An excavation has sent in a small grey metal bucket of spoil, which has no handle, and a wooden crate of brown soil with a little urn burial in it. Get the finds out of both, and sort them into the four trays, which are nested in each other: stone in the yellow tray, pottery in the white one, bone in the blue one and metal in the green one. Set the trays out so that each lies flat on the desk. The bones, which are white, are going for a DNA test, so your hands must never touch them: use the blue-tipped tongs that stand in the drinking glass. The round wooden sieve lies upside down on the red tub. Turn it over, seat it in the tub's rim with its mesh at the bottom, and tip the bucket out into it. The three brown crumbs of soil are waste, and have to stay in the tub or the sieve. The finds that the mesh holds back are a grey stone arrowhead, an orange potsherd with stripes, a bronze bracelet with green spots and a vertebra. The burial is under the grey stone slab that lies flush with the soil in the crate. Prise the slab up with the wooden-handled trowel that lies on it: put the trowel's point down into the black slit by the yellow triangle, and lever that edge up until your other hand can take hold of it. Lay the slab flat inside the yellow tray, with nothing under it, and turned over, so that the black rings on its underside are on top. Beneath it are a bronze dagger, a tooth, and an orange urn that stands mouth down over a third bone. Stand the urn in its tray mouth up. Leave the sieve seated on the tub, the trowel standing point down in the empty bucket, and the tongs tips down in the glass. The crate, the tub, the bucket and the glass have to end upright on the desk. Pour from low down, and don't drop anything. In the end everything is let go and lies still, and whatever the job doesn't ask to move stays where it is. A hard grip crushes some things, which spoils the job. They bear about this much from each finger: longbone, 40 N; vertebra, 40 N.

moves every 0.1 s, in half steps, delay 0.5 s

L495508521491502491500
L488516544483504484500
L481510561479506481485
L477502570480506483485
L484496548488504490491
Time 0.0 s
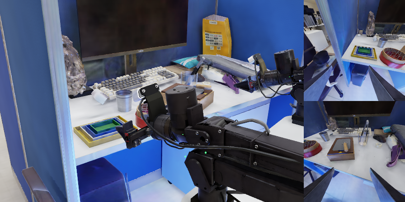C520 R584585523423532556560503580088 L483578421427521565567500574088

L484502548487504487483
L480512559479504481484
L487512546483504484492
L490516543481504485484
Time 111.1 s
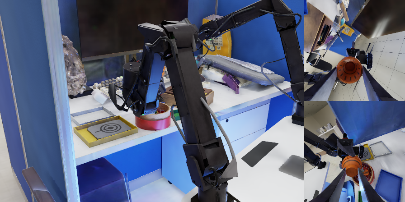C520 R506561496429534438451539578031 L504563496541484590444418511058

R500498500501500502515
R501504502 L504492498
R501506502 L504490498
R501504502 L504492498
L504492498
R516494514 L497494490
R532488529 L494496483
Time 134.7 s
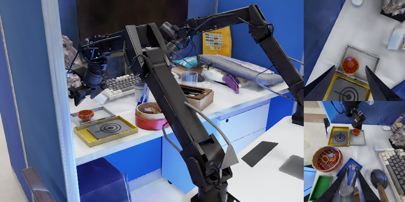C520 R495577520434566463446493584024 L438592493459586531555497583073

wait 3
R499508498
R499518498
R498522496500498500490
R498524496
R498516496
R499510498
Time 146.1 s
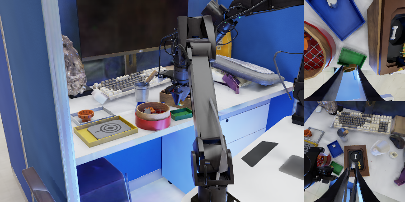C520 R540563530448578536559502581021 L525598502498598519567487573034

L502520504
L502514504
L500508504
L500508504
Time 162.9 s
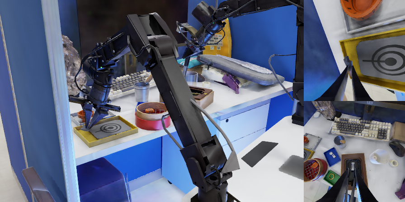C520 R532564540447576537559502581018 L446603461464593494586536535010

L497516499
R490488485502492504490 L496506502501496502514
R478478469504482509490 L498504501501498502514
R464468451509470513490 L501478502504498503511
R458466443512466514490 L504454503507498505500
R472478461506476508490 L501456502507498505500
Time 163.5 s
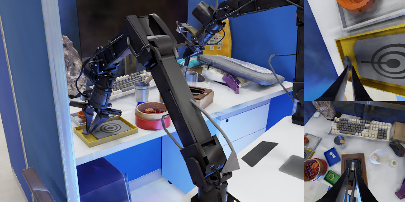C520 R532564540447576537559502581018 L447606460464593493586536535010

R472494467504480504490 L522462518509494500524
R468504467505478502490 L548470530511492495524
R459508458506472504490 L567466540513490491513
R472508471503482501490 L545474527510492493500
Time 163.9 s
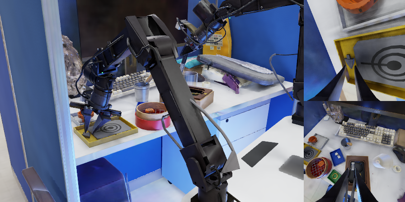C520 R528559535438571533549502587018 L447606460464593493586536536022

R471520474502482499490 L541476524510492493500
R463536471503480496490 L553476530512490492500
R455544462502474495490 L565470537513488491500
R469530473501482497490 L551476531512494492500
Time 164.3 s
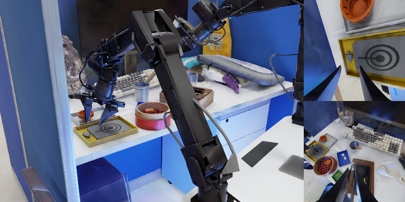C520 R522557528431568527536500593018 L452599464464593497585534541045

R471530477501484497490 L544478525510492493500
R466534477501484497490 L544478525510490493500
R466542472499482494490 L546476529510490493500
R472534476499484494490 L546482526510494493500
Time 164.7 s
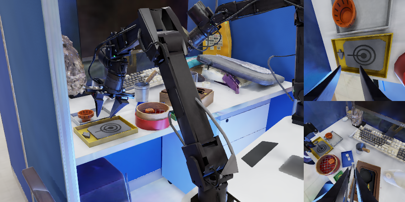C520 R516562523429568519525498597018 L461595469468595500584528547046

R479522484501488497490 L533488517506494495500
R484520486501490497490 L526490512504496496500
R488518488499492498490 L521488512504496496500
R488516488499494498490 L519490511504496496500
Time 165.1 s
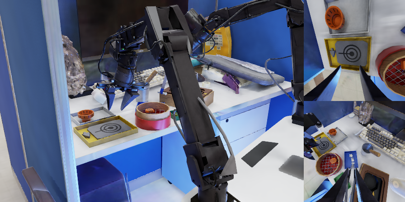C520 R511569519430570513515497599018 L469592475472596505583522552046

R488514490499494498490 L519492511504496496500
R490514489499494498490 L518494509
R491514491499494498490 L518496509
R490514489499494498490 L518496509503498496500
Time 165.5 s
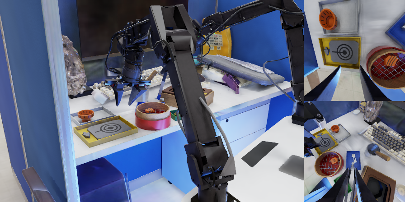C520 R508573516431572509509497600018 L475590478474596507582518555046

R491510491 L512498507
R495504494 L508500503
R497502495 L505500502
R497502495 L505502502
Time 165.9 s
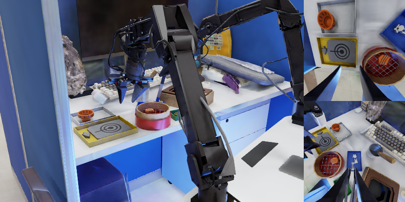C520 R506575515432573507507497600018 L477588480476597509581515557046

R497502495 L505502502
R497502495 L505502502
R498502496
hold
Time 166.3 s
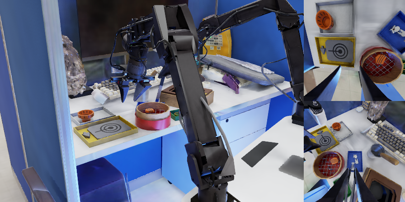C520 R505577515432573506505497600018 L479587481477597509581514557046

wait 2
R499514498
R498528496
R498532496
R499526498
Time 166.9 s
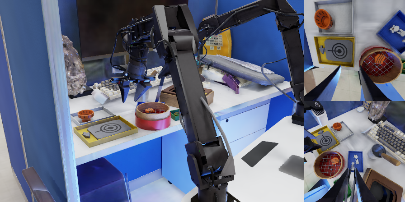C520 R505577514432573505504497600018 L479588481477597509581514557046

R500510500500500500514
R501504502500500500510
R501504502500500500507
R503504501
R503504501
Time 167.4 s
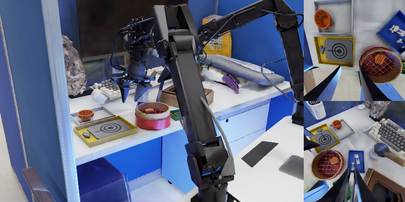C520 R505581514432573505504497600018 L479588481477597509581514557046

R503504501
R504480500502500504500
R509462500502500508500
R516436501504502512500
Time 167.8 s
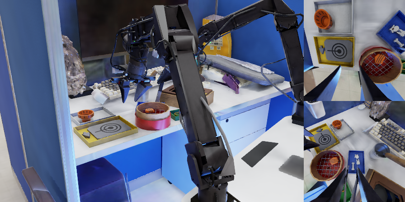C520 R504581514432573505504497600029 L479588481477597509581514557046

R522422505502504513500
R524430504503504510500
R541450515500512504500
R555462526498518501500
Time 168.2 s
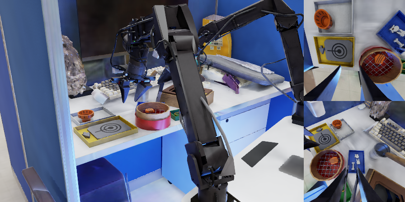C520 R505581514431572505504497600029 L479588481477597509581514557046

R561468532497522499500
R562474536496524497500
R567482536495524494500
R565488537494524492500
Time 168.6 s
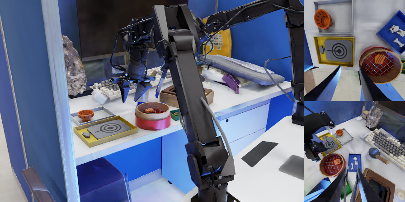C520 R508567514426567507505495600029 L479588481477597509581514557046

R566496539495526489500 L513502509501504497500
R570506541494526487500 L528506520499510494500
R563508538494524487500 L531508522498512492500
R554512533494522487500 L539514525497514490500
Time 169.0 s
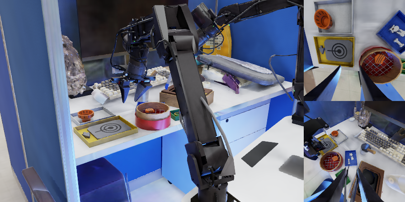C520 R519561520427567515517497598029 L479588481477597509581514557046

R547514528494520487500 L542514526498516487500
R544516525494518487500 L545514527498516487500
R537514522496514491500 L537512522497514490500
R529510517496512493500 L528508515496510493500
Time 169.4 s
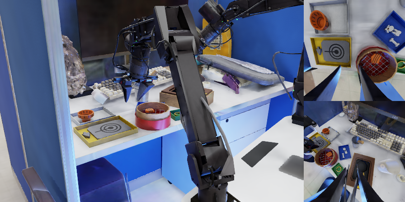C520 R531560527434571523531499595029 L482588483479597511583511555046

R522508513497510495500 L521506512497508495500
R521506512497508495500 L518506509497508495500
R519506511497508495500 L517506507497508495500
R518506509497508495500 L514506506498506496500
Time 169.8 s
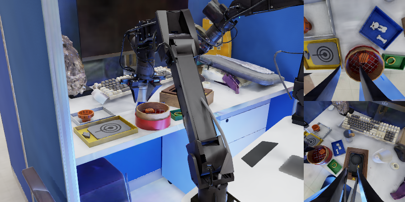C520 R539562532441576527541500591029 L490591489487598512588506548046

R516504510500508496500 L513504505498506496500
R517504512500508496500 L514504506498506496500
R516504510500506496500 L514504506498506496500
R512504505498506496500 L510504502
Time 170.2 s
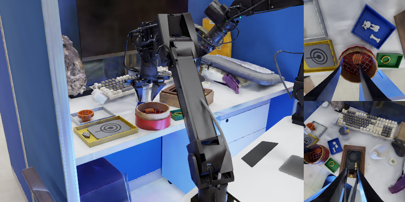C520 R542564534445579528546500589029 L494592492490599512590503544046

R508502503 L504502498
R507500501
R505500502
R505498502
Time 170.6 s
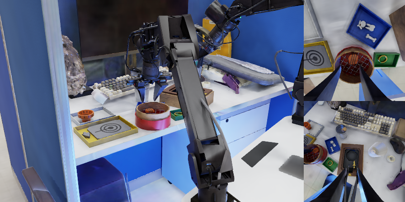C520 R544564536447580529548500587029 L496593493493599512591502542046

R505498502
R504498503
hold
hold
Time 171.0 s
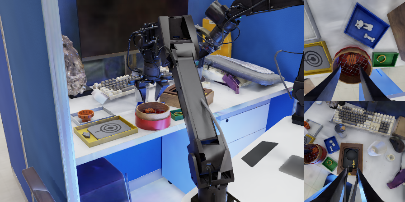C520 R545565536448580529549501587029 L497593494493599512591501541046

hold
hold
R485510505498498496500 L499514503497500499500
R468520512496496491500 L500530504495500498500
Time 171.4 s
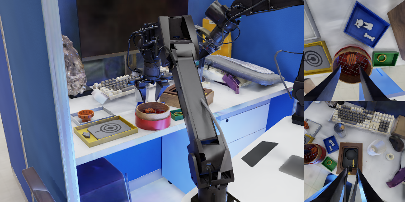C520 R546565536449581530550500586029 L497593493494599511592501540046

R475548512496496491500 L500544504494500496500
R492566506497496495500 L498546505494500496500
R497550504 L496530506
R493530504 L498516505
R492512502501498502471 L500504504502500499460
R496508500498498501471 L502502504500500500460
R497506499497498499482 L501502502500500500468
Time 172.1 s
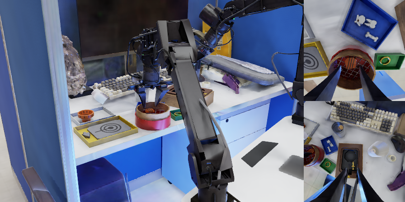C520 R542570538452583528550500587029 L497599494495600508592501540046

R497506499499498498482 L500502500500500500471
R498506496499498498482 L500502500500500500471
R499506498 L500502500500500500471
R497484490500498500490 L500476500505500502490
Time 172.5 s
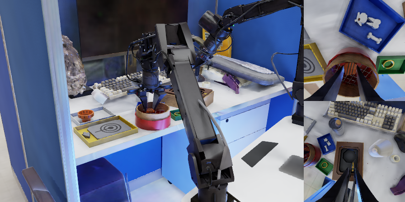C520 R542574539452583528550500587018 L497602494496600507592501540031

R496460484501498502490 L500450500511500504490
R503442483504500509490 L501430502513500505490
R511432490507502514490 L500420504516500505490
R510456497504502509490 L501450502511500504490
R504484500 L500476500
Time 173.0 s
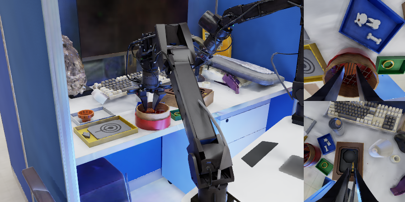C520 R542574539452583527549500587018 L497602494496600507592501540030

L500492500
L499492503
L499490503
L499490503
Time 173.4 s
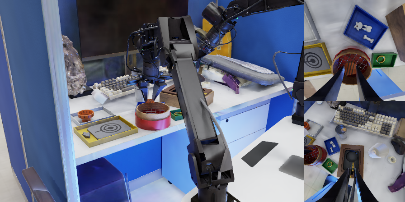C520 R542565536447580529548500588018 L497592495494599514592500540030

L499492503
L499494503
L501496502
hold
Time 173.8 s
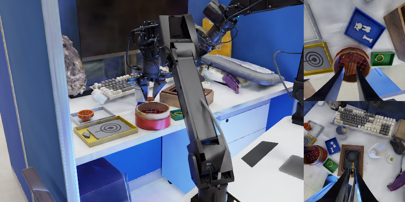C520 R542564536447580529548500588018 L497591494494599514592499540030

hold
hold
hold
L479496504504496503490
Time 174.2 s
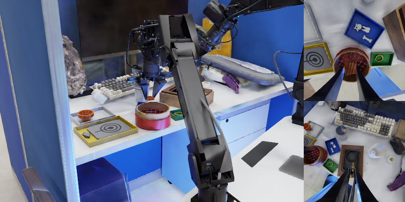C520 R542564536447580529548500587018 L497590495494599515592499540030

L457494508509494505490
R496498482501498502490 L435490512515490508490
R489496465 L419488513518486509490
R484494459500496504490 L424488513516488510490
R481492449499498507490 L427496514515490508490
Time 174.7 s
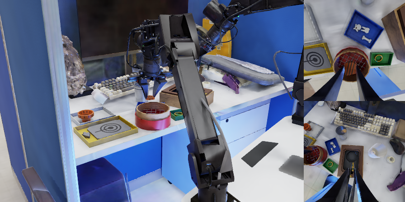C520 R542564536447580529549500587018 L497590495494599516592499540030

R478490437499496507490 L430502517515490508490
R473486427500496509490 L427508516515490508490
R481490453501498506490 L450512511510492506490
R480496454500500504490 L452524511504494504490
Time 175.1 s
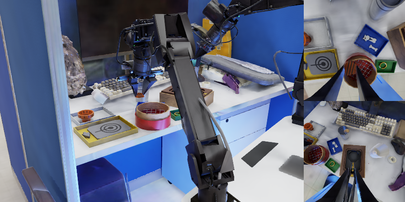C520 R541563533446579529547500588018 L485588497489596524588499547030

R475500445500498504490 L446532513506492504490
R469502428498496505490 L433536513507490505490
R480502454 L449524510506492504490
R482526478501500497490 L455526509504494504490
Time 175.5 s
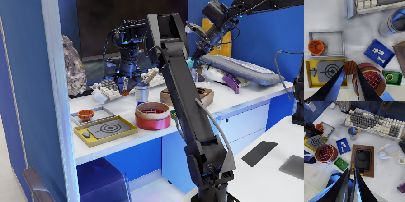C520 R537561520442578526544503590018 L472586499481593533585498553030

R479546490500500491490 L457530512506494504490
R481554489499500489490 L454534511504494503490
R486546489500500491490 L462530508503494501490
R488530493 L469522504
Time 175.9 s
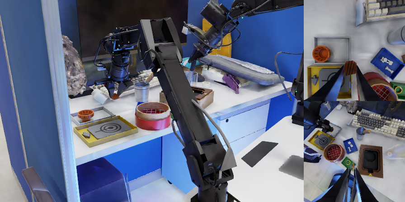C520 R533561510440577524542504591018 L463591501477591535582498557030

R489526496500500496490 L482522504
R493522499 L493524504
R494520501500500496490 L497524504
R494518501 L497524504
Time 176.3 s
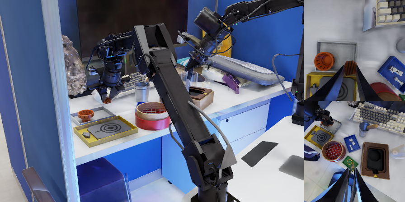C520 R530569507445580524542502591018 L455595503474589537580498561030

R496518500500500496490 L496524502497500499490
R496516500 L497526499
R496518500500500496490 L497524499
R496512500 L496518500
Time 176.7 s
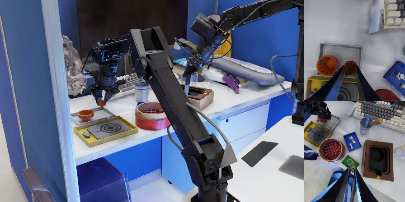C520 R529574506447582524542501591018 L451598503473589537578498562030

R498506501 L496514500
L497514499
L497512499
L497512499
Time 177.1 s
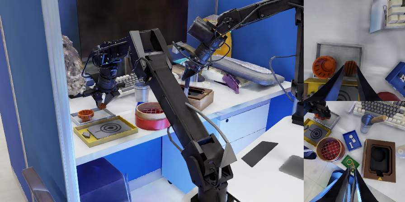C520 R528577506449583523542500591018 L451601503473589536578498562030

L497508499
L498504501
hold
hold
